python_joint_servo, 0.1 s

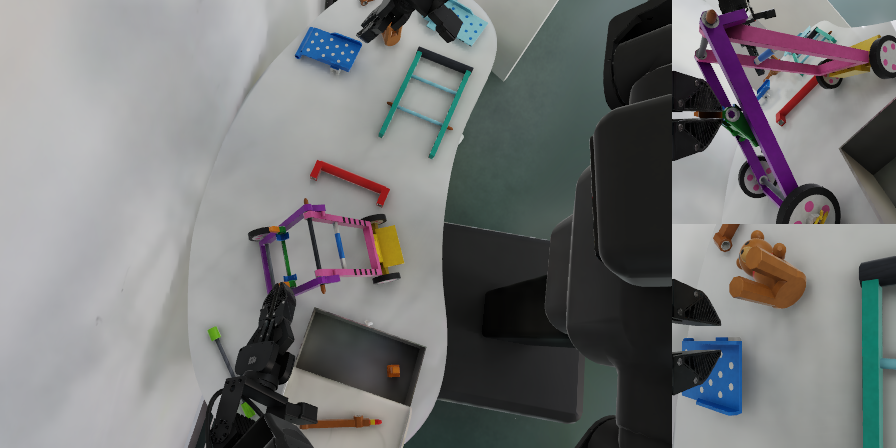R joints 52 -85 -27 -101 75 -29 24, 407 -511 75, 48 -10 -87, 21 98 0, 24. L joints 81 124 50 -95 -81 -8 42, 435 112 181, 6 -90 -44, 75 33 -58, 8. Camera 329 160 963, 5 -23 -97, -98 -21 0
right.servo_j([0.901, -1.486, -0.476, -1.769, 1.314, -0.509, 0.418])
right.gripper.move(0.024)
left.servo_j([1.406, 2.159, 0.868, -1.664, -1.405, -0.146, 0.734])
left.gripper.move(0.008)

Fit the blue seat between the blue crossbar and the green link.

right.servo_j([0.932, -1.586, -0.410, -1.721, 1.260, -0.427, 0.375])
left.gripper.move(0.000)
